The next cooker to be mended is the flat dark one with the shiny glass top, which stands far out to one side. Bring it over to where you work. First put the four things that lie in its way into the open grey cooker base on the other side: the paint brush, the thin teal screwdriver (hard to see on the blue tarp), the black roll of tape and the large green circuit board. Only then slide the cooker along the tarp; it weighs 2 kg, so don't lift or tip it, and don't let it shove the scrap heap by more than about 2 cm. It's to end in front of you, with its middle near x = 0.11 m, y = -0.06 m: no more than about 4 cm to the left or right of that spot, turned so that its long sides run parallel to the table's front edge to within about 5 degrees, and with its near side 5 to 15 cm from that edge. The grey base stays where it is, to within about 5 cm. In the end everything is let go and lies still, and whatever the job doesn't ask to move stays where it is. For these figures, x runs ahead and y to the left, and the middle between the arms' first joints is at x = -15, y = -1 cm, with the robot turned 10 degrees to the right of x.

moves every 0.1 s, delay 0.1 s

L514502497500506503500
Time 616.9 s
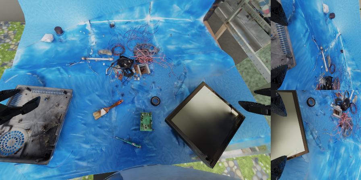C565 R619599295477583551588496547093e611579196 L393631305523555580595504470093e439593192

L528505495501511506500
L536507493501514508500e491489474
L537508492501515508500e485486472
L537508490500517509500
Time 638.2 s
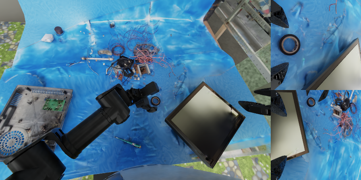C565 R619599295477583551588496547093e611579196 L545664310569569519527499404084e447593235

L501502500
hold
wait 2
L503505501
L505511503
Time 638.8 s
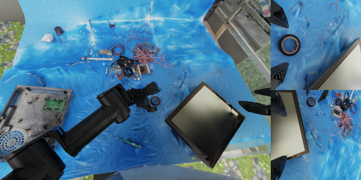C565 R619599295477583551588496547093e611579196 L546665310569570519527500404084e447593237

L506512503
L507509503
L505504502500500500460
L501501500500500500460e497498505
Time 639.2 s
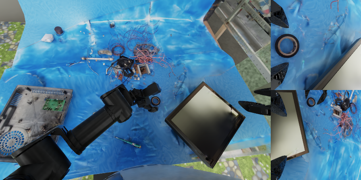C565 R619599295477583551588496547093e611579196 L548669311569569519527499404079e450592239

L499500500501500500460e495498504
L498500501501500500460
L499501500500500500460
L500501500500500500460
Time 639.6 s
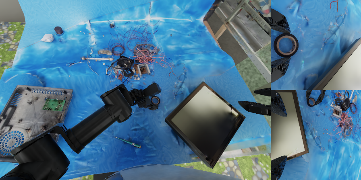C565 R619599295477583551588496547093e611579196 L548669311570569519527500404060e450592239

L500501500500500500460
L499492500
L498483499
L496470499
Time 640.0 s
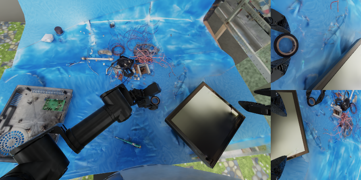C565 R619599295477583551588496547093e611579196 L548667311569570519527500404060e449592239

L493463498
L495474500
L499489501e493498503
hold
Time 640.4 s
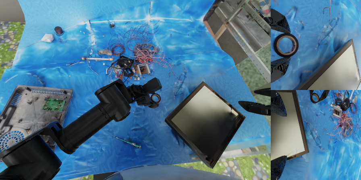C565 R619599295477583551588496547093e611579196 L546657311570569519527500404060e444591239

hold
hold
hold
L485488496
L470477493500498500490
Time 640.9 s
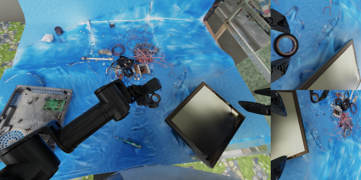C565 R619599295477583551588496547093e611579196 L545656310570569519527499404060e442591239

L458469493501495500490
L455465491500494500490
L453464491500493500490
L453464492501493499490
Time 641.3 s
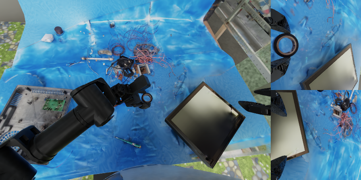C565 R619599295477583551588496547093e611579196 L526643307567570524535499406060e428589231

L459472492501494499490
L464479493501494500490
L478487495500496500490
L478490495500496500490
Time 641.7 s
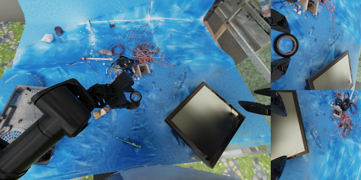C565 R619599295477583551588496547093e611579196 L513635304566569529541500409060e418586223

L471490494500495500490e488496478
L464492494500494500490
L464493493500494500490
L464496492500494500490
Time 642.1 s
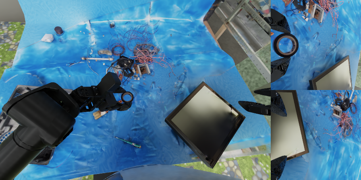C565 R619599295477583551588496547093e611579196 L500631301563569534548499412060e413583213

L463498493500494500490
L463503493500494500490
L463505493500494501490
L463508492500494501490
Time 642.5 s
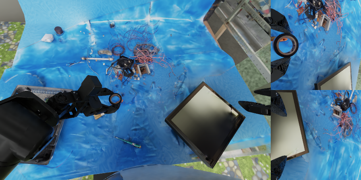C565 R619599295477583551588496547093e611579196 L487631299561569539554500416060e408579203

L464507492500494500490
L463509491499494500490e498489469
L462510492499494501490e500490471
L462510493500493500490
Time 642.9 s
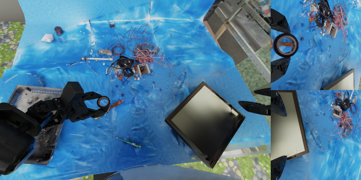C565 R619599295477583551588496547093e611579196 L472634295557569544561500421060e405573191

L462510492500493500490
L462510491499493500490
L463509491499494500490
L463509492499494500490
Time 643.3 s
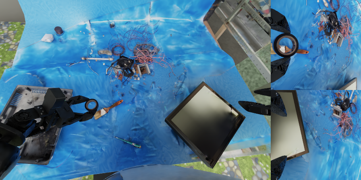C565 R619599295477583551588496547093e611579196 L459637293554569548567500426060e405570182

L463510492499494500490
L463509492500494500490
L463509491500494500490
L463510491499494500490
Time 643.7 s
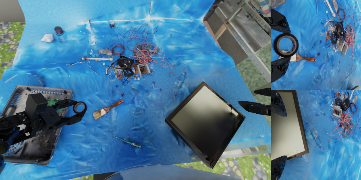C565 R619599295477583551588496547093e611579196 L445640290550569552572500431060e406566176

L463510491499494500490
L462509492500494500490
L462509492499494500490
L463509492499495500490
